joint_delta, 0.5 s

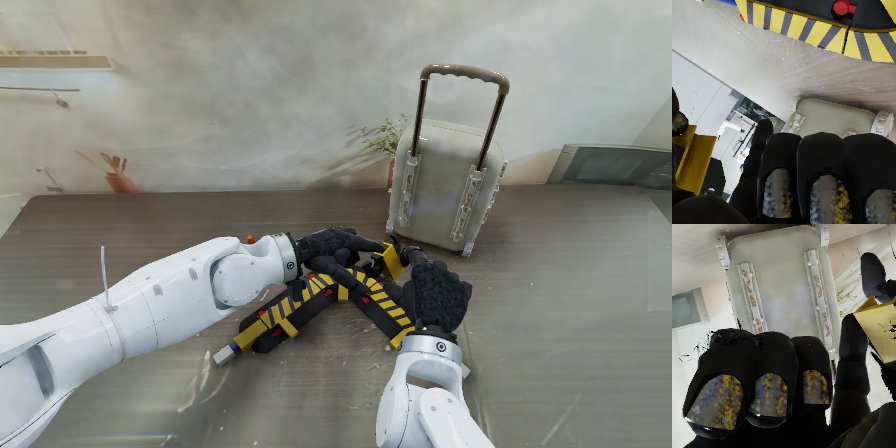R joints -105 -85 64 -105 -76 37 -20, 455 -102 166, 72 58 -38, -69 66 -29, 25, tips 9 -142 199, 9 -171 189, 3 -134 103, 12 -132 88, 23 -131 82. L joints 41 -63 -13 -65 9 -24 0, 471 -57 119, -50 -68 -54, 85 -50 -16, 64, tips -56 122 191, -48 198 187, -32 128 99, -19 132 92, -5 139 85. Camera 79 -11 700, 67 2 -74, 0 -100 -2

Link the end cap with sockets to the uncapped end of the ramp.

R569529478373227556923475t500500500i500499500 L491449548519654570577503l500500500
